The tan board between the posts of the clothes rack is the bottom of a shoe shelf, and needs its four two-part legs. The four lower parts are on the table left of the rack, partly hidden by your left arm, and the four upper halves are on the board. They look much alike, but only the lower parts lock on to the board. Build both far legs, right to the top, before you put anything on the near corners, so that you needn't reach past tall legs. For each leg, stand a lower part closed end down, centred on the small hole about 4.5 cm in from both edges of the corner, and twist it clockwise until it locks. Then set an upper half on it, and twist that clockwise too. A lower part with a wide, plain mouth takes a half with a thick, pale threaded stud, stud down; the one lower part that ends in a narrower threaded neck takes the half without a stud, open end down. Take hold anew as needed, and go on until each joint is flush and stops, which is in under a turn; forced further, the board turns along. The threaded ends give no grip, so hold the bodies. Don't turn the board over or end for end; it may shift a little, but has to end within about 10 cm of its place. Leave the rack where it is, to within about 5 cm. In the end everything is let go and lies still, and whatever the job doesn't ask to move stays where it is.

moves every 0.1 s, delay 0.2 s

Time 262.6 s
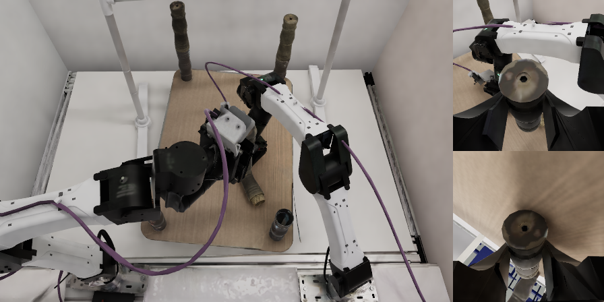C560 R512713358459583463578553533035 L514637336564515575576501435037

R502495503502501500466
R502460504513501506490
R502423504525501511490
R507404505533502513490 L502497497500485497490
R511388506540504516490 L505494493501469494490
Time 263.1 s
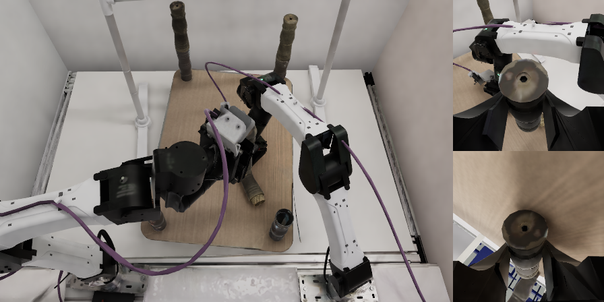C560 R512713358459583463578553533036 L514637336564515575576501435037

R527405506540509512490 L518499483500463493490
R542433506536514506490 L524508480499461494490
R553458509533518502490 L525515479499468497490
R558467518533521501490 L524517478499476500490
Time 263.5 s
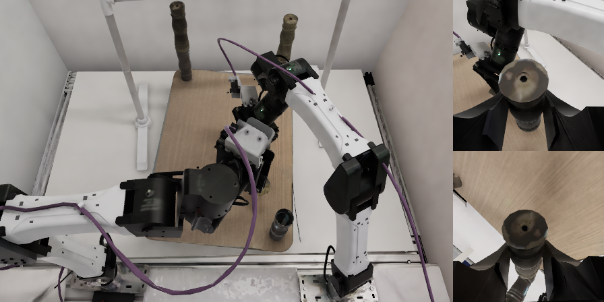C560 R516686356450586491573548549036 L522635330551513585586498449037

R558465522535522501490 L521521477501485505490
R556459521538522502490 L519523477501490508490
R555455520539521502490 L509524484502493509490
R556454519539521502490 L501521491502495509490
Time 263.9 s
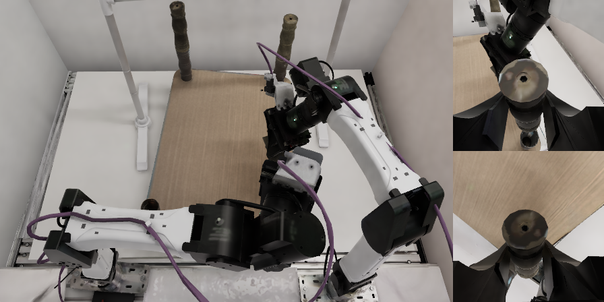C560 R533682355454587518582534547036 L536638320536514592593492465037

R556454520539521501490 L490520499503495509490
R557455520539520501490 L487513504504495508490
R556454519540518500490 L488509505504495507490
R556452519541518499490 L489508504504496507490
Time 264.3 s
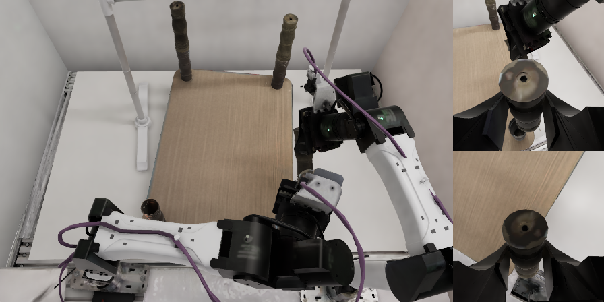C560 R550675356461578549590521538036 L541644316535516592594495466037

R556449519541517498490 L489508504504496507490
R556447518542516497490 L489508504504496507490
R557447519541516496490 L489508504504496507490
R555447517541515496490 L489508504504496507490
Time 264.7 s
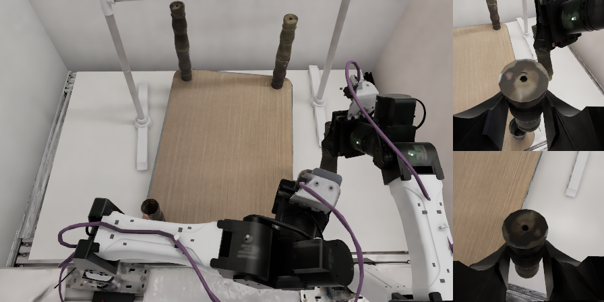C560 R567670358474563573596511525036 L541644316534516593594495466037

R553449517539514496490 L491508504504497507490
R553451517538513496490 L493507503503498506490
R548455515534511496490 L496505501502499504490
R542458513530510496490 L497499501
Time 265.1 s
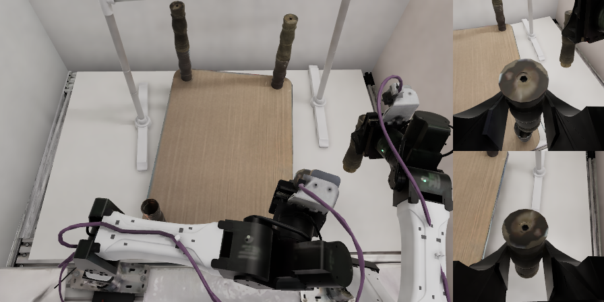C560 R582667360489546588599505510036 L539645317532515594595498468037

R528459509525507496490 L499498500
R519461505522505496490 L499498500
R510462503518502497490
R507465501516502497490
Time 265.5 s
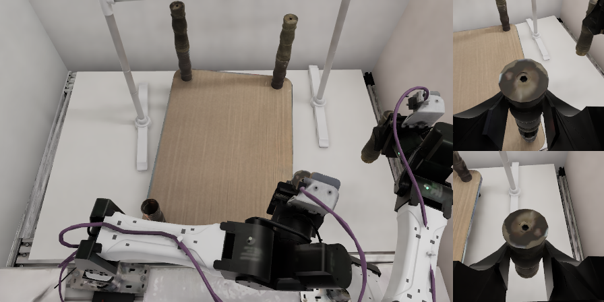C560 R597666364502530595600502497036 L538647317530515594595502469037

R504466500514501498490 L500498500
R502467499514501498490 L500498500
R502468499513501498490 L500497500
R503469499513501498490 L500497500
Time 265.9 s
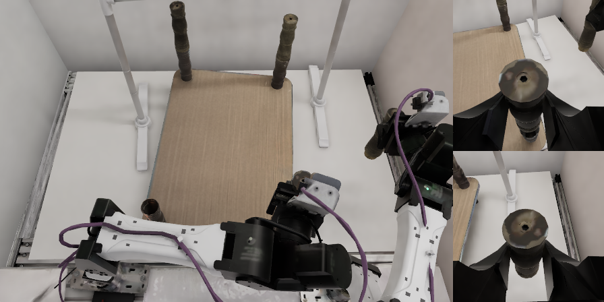C560 R598665365503527596600502496036 L538647317530515594595503469037

R502471499512501498490 L500497500
R501477499510500498490 L500497500
R500485501506500498490 L500497500
R501494502503500499490 L500498500
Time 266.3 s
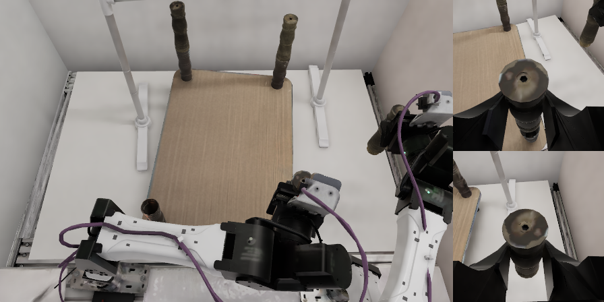C560 R599659364504520598600502496036 L538647317530515594595503469037

R501501502 L499498500
R501503501 L499498500
R501504501
R501504500
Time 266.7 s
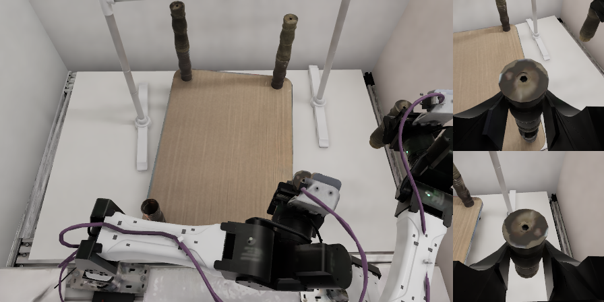C560 R599656364504514599600501496036 L539647317530514594595502469037

R501503500
R500502499
R500502499
hold
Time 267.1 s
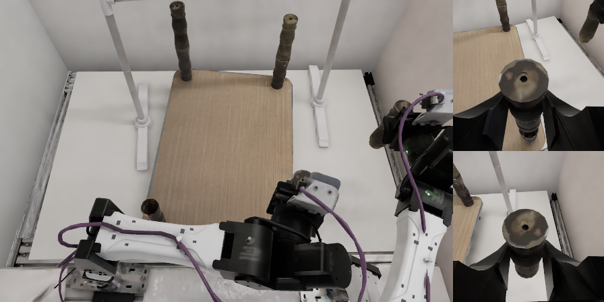C560 R599656365504515599600501496036 L538646317530514594595502469037

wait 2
L500503497500500500504
L499505494
L499510494
L499515495500500500500
L499519499
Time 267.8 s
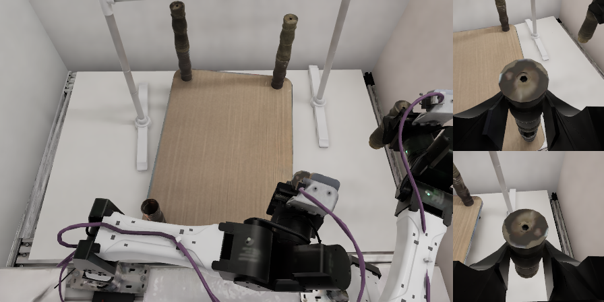C560 R599657365504515599600501496036 L538646316531514594595501469037

L500519501
L501515501500499497500
L501513501499499496500
L503508500499500496500
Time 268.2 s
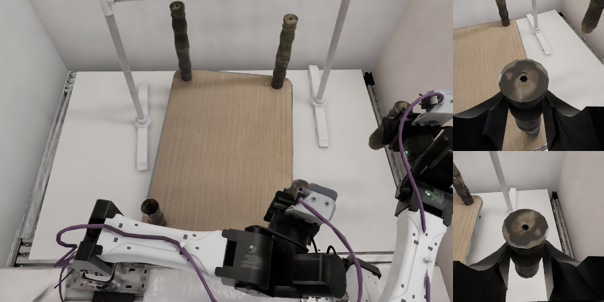C560 R599657365504516599600501496036 L538653315531515594595505468037

L504506499499501497500
L508505498499508498500
L511504497499515499500
L513503495499522499500
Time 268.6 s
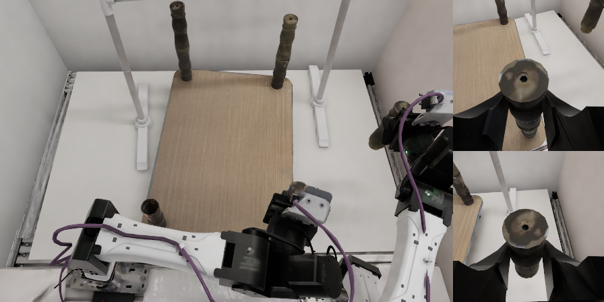C560 R599657365504516599600501496036 L538655315531514594595501468037

L515497493499527499500
L518497491500534500500
L519498490500539500500
L519499488501543500500
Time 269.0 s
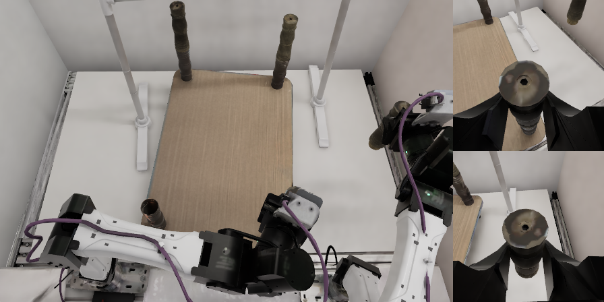C560 R599657365504516599600501496036 L537657314544515588590500455037

L518500486501544500500
L518501484501545499500
L517500482501545499500
L515501481501546498500
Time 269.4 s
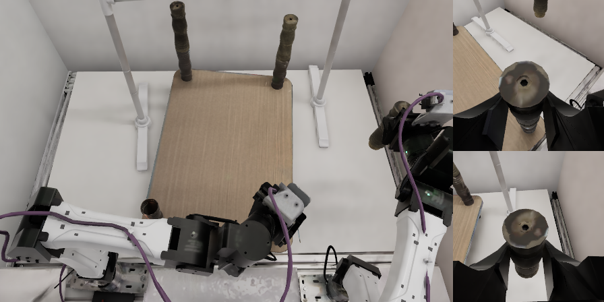C560 R599657365504516599600501496036 L538657313573517567567500426037

L513501479501546498500
L511501477500547498500
L509501476500547498500
L507500476500547498500
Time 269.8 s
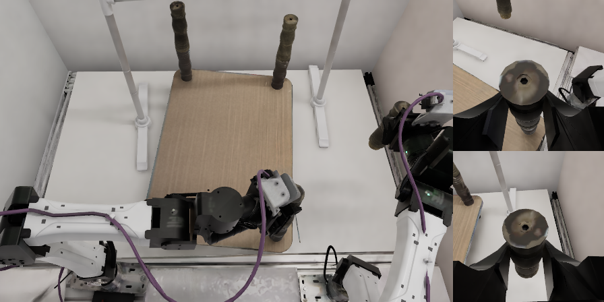C560 R599657365504516599600501496036 L538658313591517538539500408037

L504499475500547498500
L502498475500547497500
L501497476499547497500
L502497478499547498500
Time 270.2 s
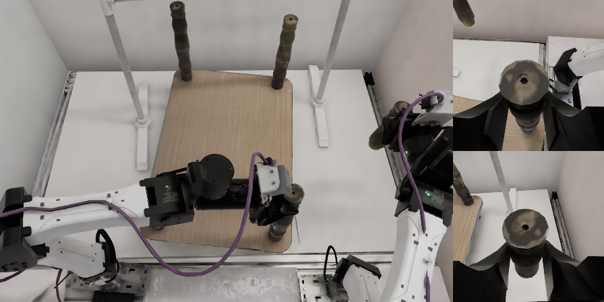C560 R599657365504516599600501496036 L538658312598518504505499400037

L500497480498547498500
L498497481498546498500
L496497483498546498500
L496497485497543498500
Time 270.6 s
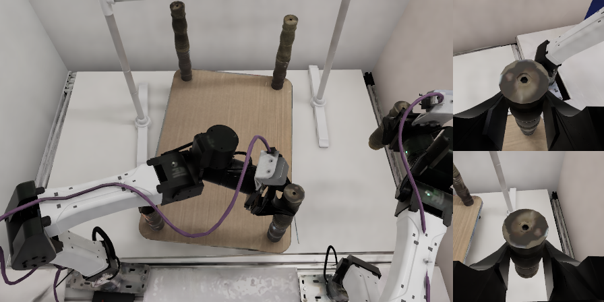C560 R599657365504516599600501496036 L538658311594517471470498404037

L495496487497539498500
L494496489497533497500
L493496491497528497500
L495494495497523497500
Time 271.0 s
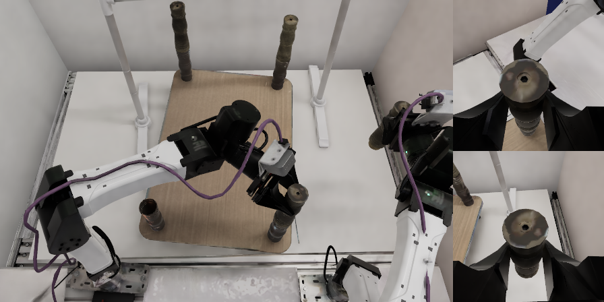C560 R599657365504516599600501496036 L539659310581518445444497417037

L497492498497520496500
L497492498496516496500
L495492497495512495500
L494492497494509495500
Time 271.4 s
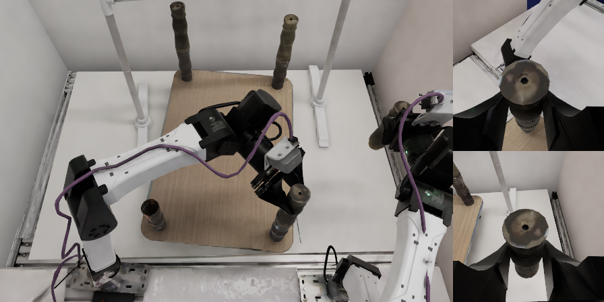C560 R599657365504516599600501496036 L540659310569521431429497429037

L495492498494507495500
L496492499493506496500
L497492499493506497500
L497492499493505497500
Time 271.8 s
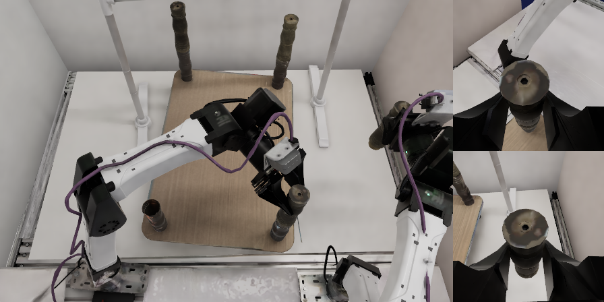C560 R599657365504516599600501496036 L540659310566521428426500432037

L497492498494505497500
L497492496495504497500
L497492496495504497500
L497493496496504497500
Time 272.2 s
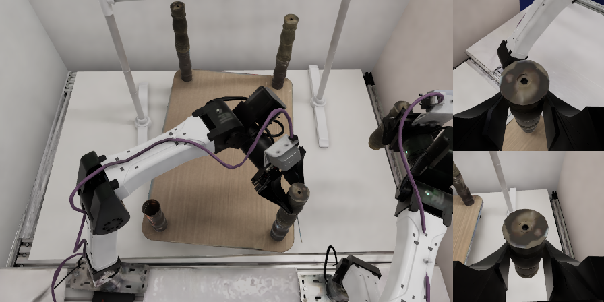C560 R599657365504516599600501496036 L539659310565519426425499434037

L498493496496503498500
L498493496497503498500
L498493496498502498500
L498494496
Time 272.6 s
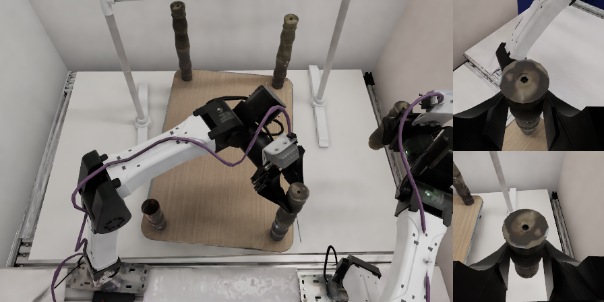C560 R599657365504516599600501496035 L539658311564517425424498435037

L499494496
L499494496
L499494496499501499540
L499494496499501499540
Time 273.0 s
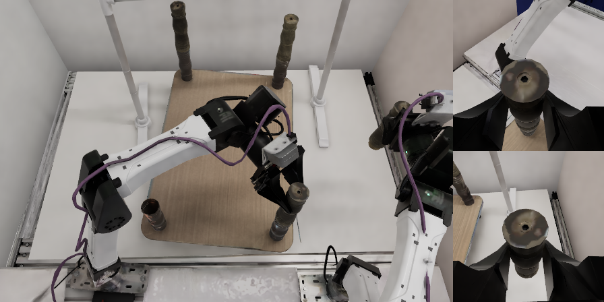C560 R599657365504516599600501496035 L539658311564516425424498435037

L500499499502500500540
L503508505506496503513
L504512507507494504509
L504517507506494505500
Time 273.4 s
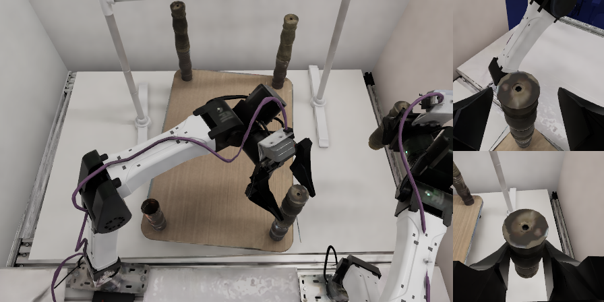C560 R599657365504516599600501496035 L538653308559507420420497441081

L504519507505494506500
L504519507505494506500
L504517506505494506500
L507512509505489504500
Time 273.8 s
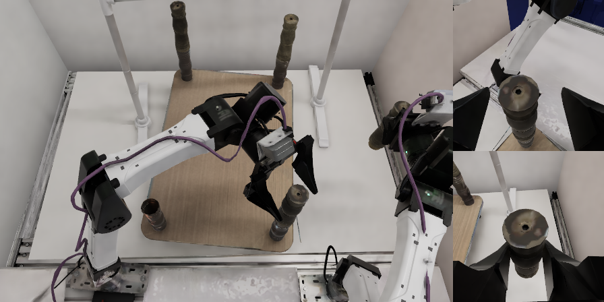C560 R599657365504516599600501496035 L538652308559508420420499440086

L510506511505484502500
L511500512504480500500
L514489514505477496500
L516485516504471495500
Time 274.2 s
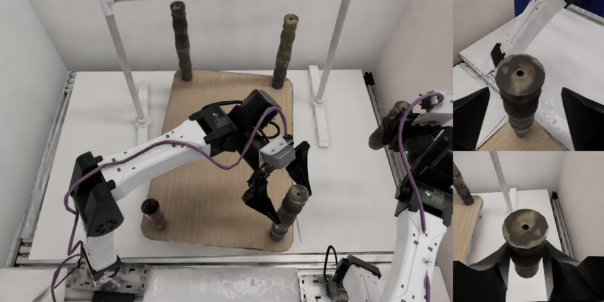C560 R599657365504516599600501496035 L537660309566516426426494433086

L517487517502466495500
L516488518501460496500
L515486520501457495500
L513485522501454494500
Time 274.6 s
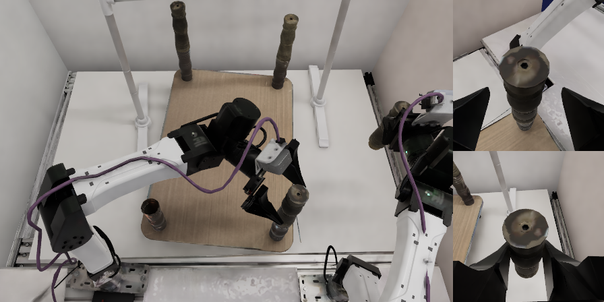C560 R599657365504516599600501496035 L537660311579519442441496419086

L511484523501453493500
L510485524501453493500
L508486525501453493500
L505485526501453493500
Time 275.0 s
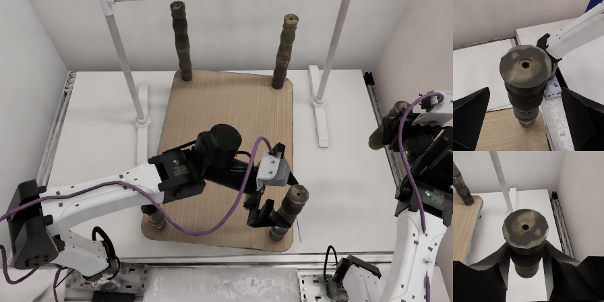C560 R599657365504516599600501496035 L538661312595521479478498402086

L502486526501452493500
L500484525501452492500
L497484524501451491500
L495484524501451491500
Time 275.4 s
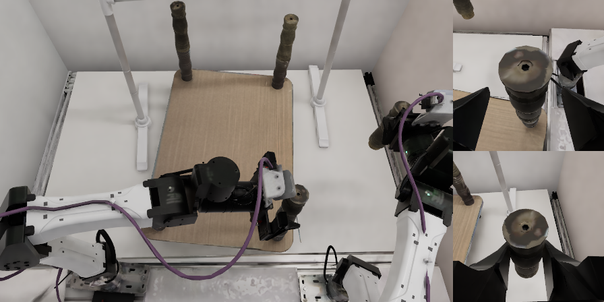C560 R599657365504516599600501496035 L538661313597523510510502401086

L494485523500450491500
L496486521500451491500
L497485518500451491500
L494487515501452491500
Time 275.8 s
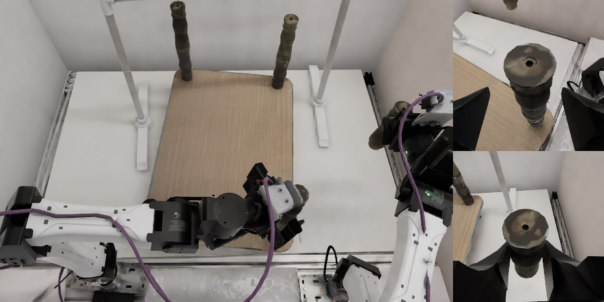C560 R599657365504516599600501496035 L537661314586521546546506411086

L492490513501453492500
L494492509501456493500
L497493506501460493500
L500496502501472494500
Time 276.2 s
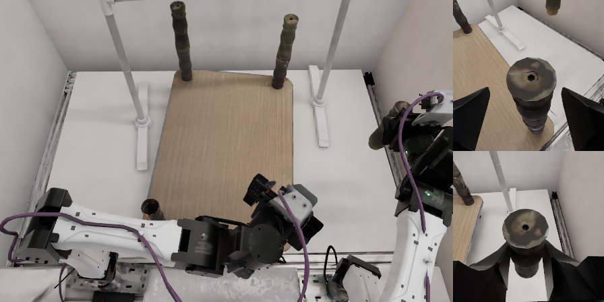C560 R599657365504516599600501496035 L538658316560518578579507439086

L500500501500484495500
L497503501501491497478
L500500501501494496478
L502497501501495495484
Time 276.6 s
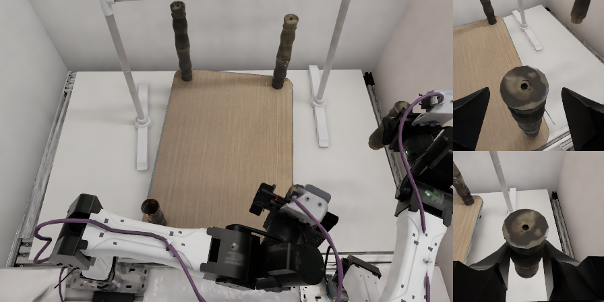C560 R599657365504516599600501496035 L539657316542517589590505457086

L503497500501495495500
L503497500501495495500
L503497500501495495500
L503497500501496496500
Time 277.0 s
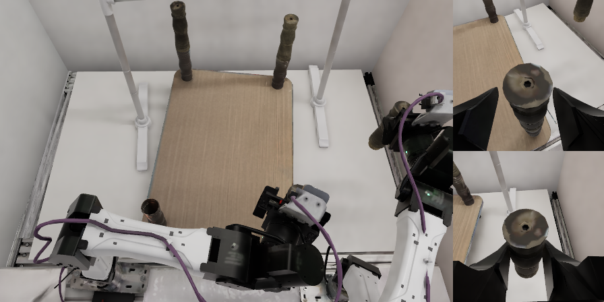C560 R599657365504516599600501496035 L538658316540517590591505458065

L503499499501497497500
L502500499
L502499499
L502498500
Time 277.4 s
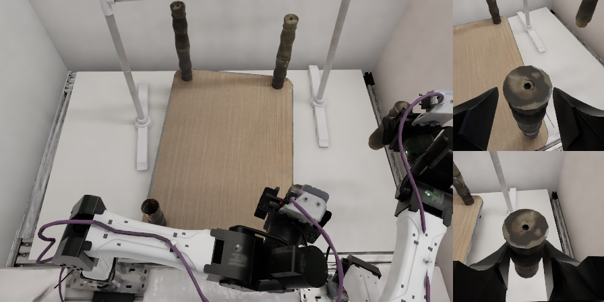C560 R599657365504516599600501496035 L538657316537515591592503462065

L502498500
hold
hold
hold
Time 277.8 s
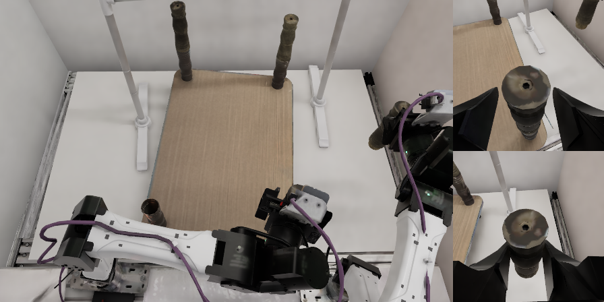C560 R599657365504516599600501496035 L538657316537515592593502462065

hold
hold
L500502498
L500504496
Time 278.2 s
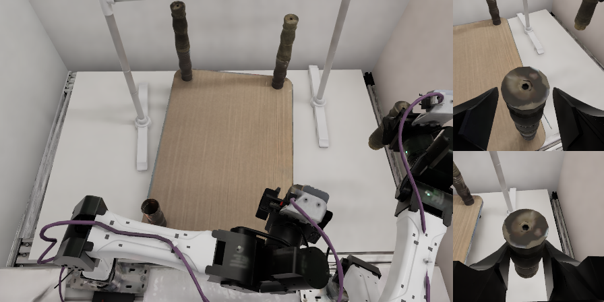C560 R599657365504516599600501496035 L539657316537514592593501462065

L500504496500501501494
L500504497500501501494
L500504498500500501488
L499504499500500501488
L499504499500500501488
L499503499500500501488
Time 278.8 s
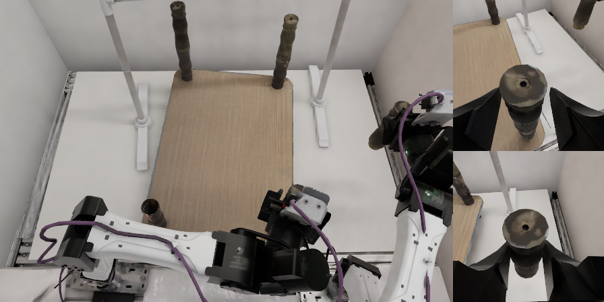C560 R599657365504516599600501496035 L539657316538514592592501462054

L499503499500500501488
L499503499500500501488
L499503500500500502488
L500503499500500501488
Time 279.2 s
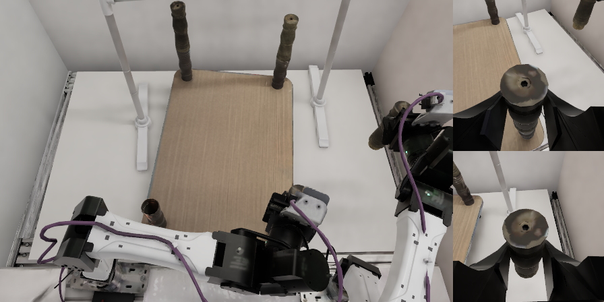C560 R599657365504516599600501496035 L539657315538514592592500462039

L500503499500501501494
L500503499500501501494
L507503496500512501494
L513503492499523500504
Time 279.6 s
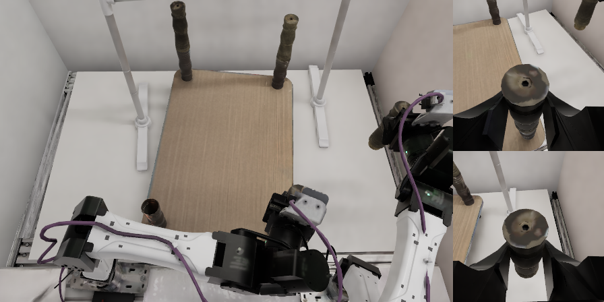C560 R599657365504516599600501496035 L539657316537514592593500463036

L513504490499531500500
L515505489499537502500
L517506488499540502500
L517506486499541502500
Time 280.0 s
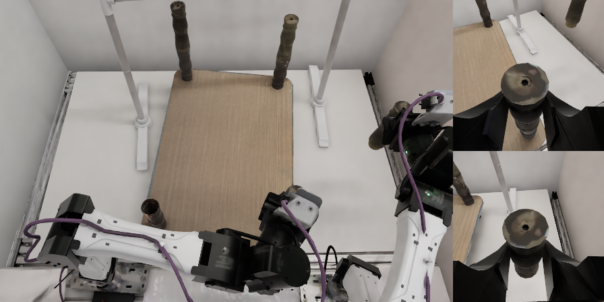C560 R599657365504516599600501496035 L538657315548513587588500452036

L517506485499542502500
L516505483500544502500
L511504488500539502500
L506503494501535501500
